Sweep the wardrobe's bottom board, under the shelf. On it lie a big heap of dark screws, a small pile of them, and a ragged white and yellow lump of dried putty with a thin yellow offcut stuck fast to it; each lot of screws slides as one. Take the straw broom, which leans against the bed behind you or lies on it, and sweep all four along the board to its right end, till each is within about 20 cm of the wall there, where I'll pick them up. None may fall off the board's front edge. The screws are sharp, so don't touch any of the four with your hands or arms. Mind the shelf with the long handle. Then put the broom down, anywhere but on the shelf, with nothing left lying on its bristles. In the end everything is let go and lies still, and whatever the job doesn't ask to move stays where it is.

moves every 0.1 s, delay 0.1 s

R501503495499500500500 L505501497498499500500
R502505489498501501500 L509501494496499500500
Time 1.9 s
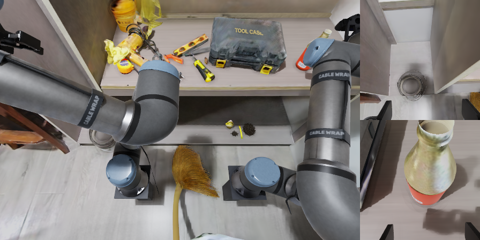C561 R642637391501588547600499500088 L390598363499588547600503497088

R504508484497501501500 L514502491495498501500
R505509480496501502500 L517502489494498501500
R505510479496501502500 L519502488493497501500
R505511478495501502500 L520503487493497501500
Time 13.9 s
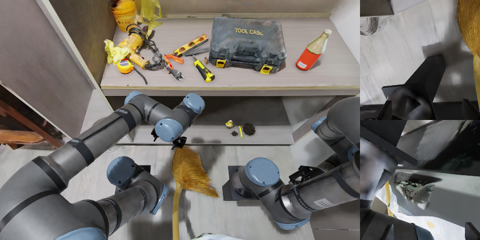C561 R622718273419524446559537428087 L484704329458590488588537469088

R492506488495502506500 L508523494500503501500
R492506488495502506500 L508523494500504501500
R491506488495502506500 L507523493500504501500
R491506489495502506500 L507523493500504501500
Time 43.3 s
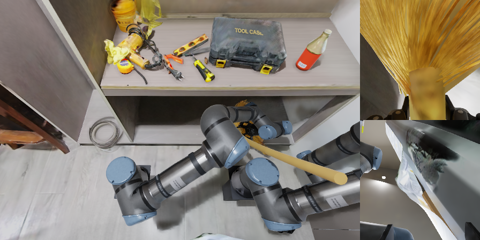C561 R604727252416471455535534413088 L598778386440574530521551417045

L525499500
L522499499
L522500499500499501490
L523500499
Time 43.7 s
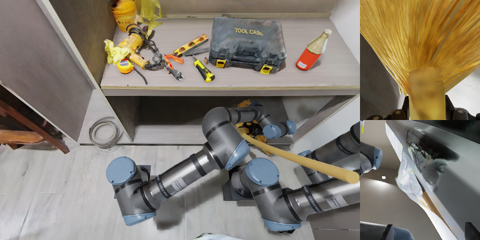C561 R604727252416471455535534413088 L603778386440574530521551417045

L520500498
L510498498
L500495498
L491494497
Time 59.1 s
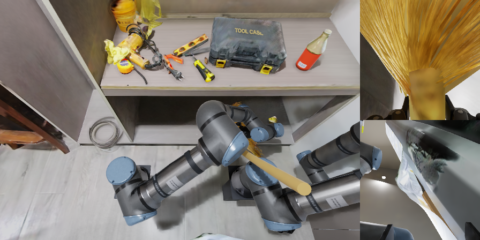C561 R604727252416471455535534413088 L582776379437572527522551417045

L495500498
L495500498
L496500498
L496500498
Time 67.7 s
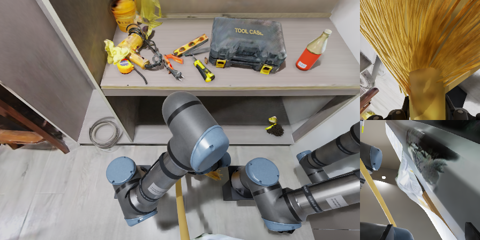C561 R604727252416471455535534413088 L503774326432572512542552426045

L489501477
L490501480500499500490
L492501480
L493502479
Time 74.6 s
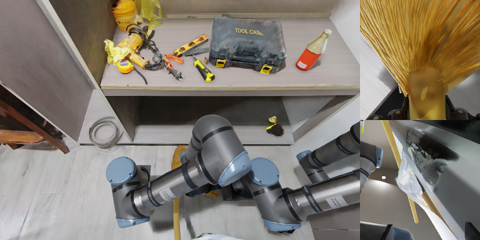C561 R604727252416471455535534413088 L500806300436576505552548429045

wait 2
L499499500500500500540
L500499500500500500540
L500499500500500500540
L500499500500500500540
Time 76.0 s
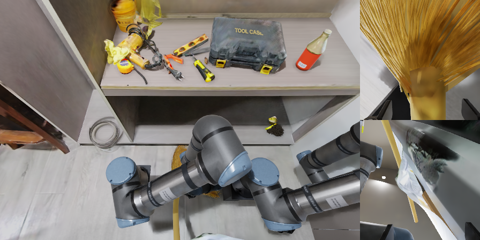C561 R604727252416471455535534413088 L500806300435576505552548429087

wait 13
L505492500501501496500
L510485499503503493500
L517472499505504489500
L522462498506504487500
L522450501506502487500
L521440503505500488500
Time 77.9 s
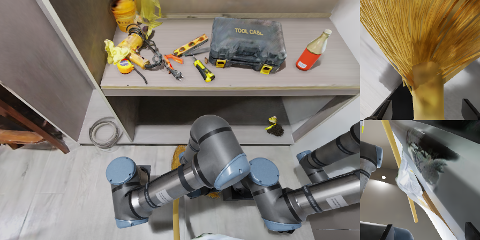C561 R604727252416471455535534413088 L503799300442581509554546429087

L513433508503496491500
L506428513502493493500
L496427518501491495500
L490427521500489497500
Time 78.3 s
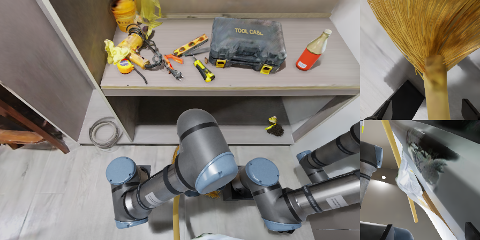C561 R604727252416471455535534413088 L506783302448585510559544432087

L489445517500491498500
L491463512500494499500
L495479507500496499500
L497490504
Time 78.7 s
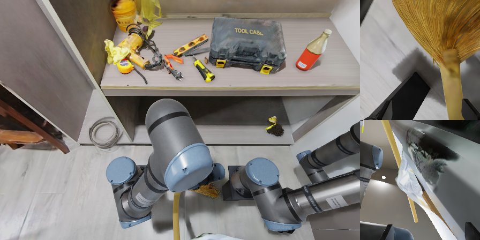C561 R604727252416471455535534413088 L504771305449586506564543437087

L499495502
L500497501
hold
hold
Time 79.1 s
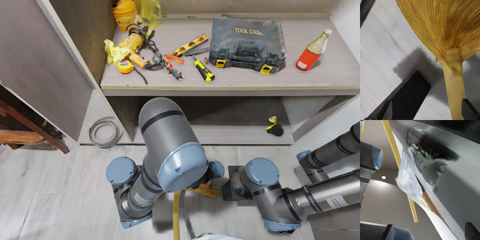C561 R604727252416471455535534413088 L504769306449586506565543438087

hold
hold
hold
hold
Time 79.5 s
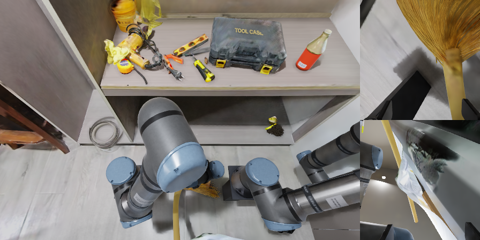C561 R604727252416471455535534413088 L504769306449586506565543438087

hold
hold
hold
hold
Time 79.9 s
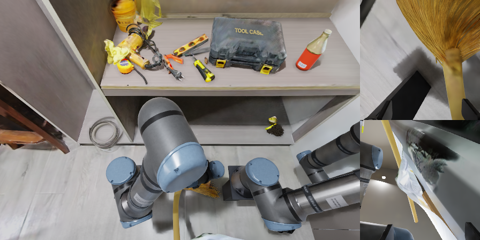C561 R604727252416471455535534413088 L504769306449586506565543437087

hold
hold
hold
hold
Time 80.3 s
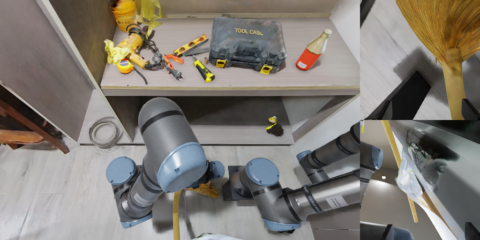C561 R604727252416471455535534413088 L504769306449586506565543437087

hold
hold
hold
hold
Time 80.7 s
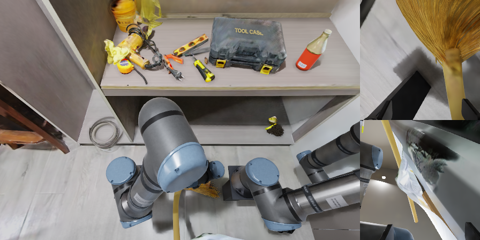C561 R604727252416471455535534413088 L504769306449586506565543437087

done
